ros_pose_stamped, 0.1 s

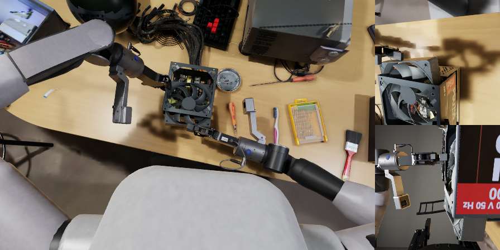R 245 19 129, 27 96 0, 0 0 -100, 37. L 372 105 120, -2 -49 -87, 10 87 -49, 12. Camera 120 25 834, 19 1 -98, 5 -100 0
right_pose: {position: {x: 0.2454, y: 0.0190, z: 0.1285}, orientation: {x: -0.700, y: 0.094, z: -0.096, w: 0.701}}
right_gripper: {position: 0.0375}
left_pose: {position: {x: 0.3725, y: 0.1046, z: 0.1205}, orientation: {x: 0.052, y: 0.966, z: -0.252, w: 0.002}}
left_gripper: {position: 0.0119}

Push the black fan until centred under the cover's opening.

right_pose: {position: {x: 0.2522, y: 0.0197, z: 0.1274}, orientation: {x: -0.700, y: 0.096, z: -0.099, w: 0.701}}
right_gripper: {position: 0.0378}
left_pose: {position: {x: 0.3725, y: 0.1045, z: 0.1206}, orientation: {x: 0.052, y: 0.966, z: -0.252, w: 0.002}}
left_gripper: {position: 0.0000}
